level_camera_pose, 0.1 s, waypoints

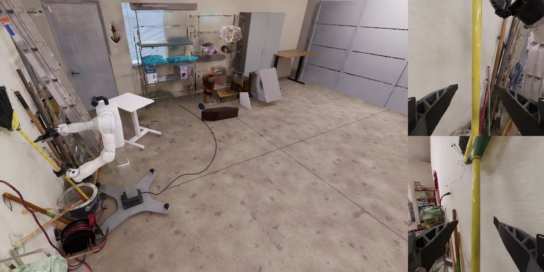R -1392 956 1386, -17 -13 -98, -98 10 16, 77. L -1313 1210 1349, -89 1 46, 45 -21 87, 78. Camera 1974, 0 54 84, 100 0 0
R152739597483487402402510516077 L172802587411501546545479587078

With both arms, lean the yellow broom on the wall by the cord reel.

R150739589482487403402511517065 L164802590411500546545479587064
